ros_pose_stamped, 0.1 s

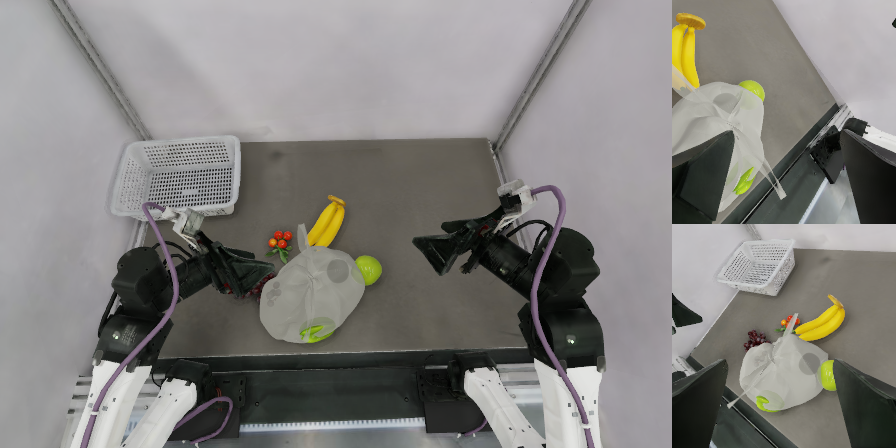R 204 -187 410, 77 63 -14, 53 -74 -43, 87. L 198 139 327, 61 -78 -16, -54 -55 64, 87. Camera -90 -1 969, 49 -2 -87, -3 -100 1
right_pose: {position: {x: 0.2042, y: -0.1873, z: 0.4096}, orientation: {x: -0.749, y: -0.090, z: -0.553, w: 0.352}}
right_gripper: {position: 0.0866}
left_pose: {position: {x: 0.1977, y: 0.1388, z: 0.3268}, orientation: {x: 0.758, y: -0.078, z: 0.449, w: 0.467}}
left_gripper: {position: 0.0866}

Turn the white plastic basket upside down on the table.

left_pose: {position: {x: 0.2037, y: 0.1408, z: 0.3276}, orientation: {x: 0.764, y: -0.062, z: 0.446, w: 0.462}}
left_gripper: {position: 0.0650}
